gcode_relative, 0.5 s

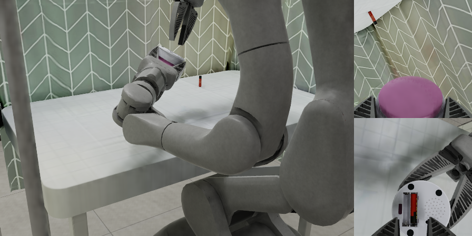R 489 8 234, -13 43 -89, -16 88 45, 32. L 467 50 182, 68 -72 12, 61 65 46, 80. Camera -476 648 427, 78 -52 -36, -55 -83 1

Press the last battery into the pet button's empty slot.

T1 G91 G1 X1.8 Y-1.5 Z0.3 A-0.1 B-0.3 C-0.2 S34.0
T2 G91 G1 X0.0 Y0.0 Z0.0 A0.0 B0.0 C0.0 S40.2
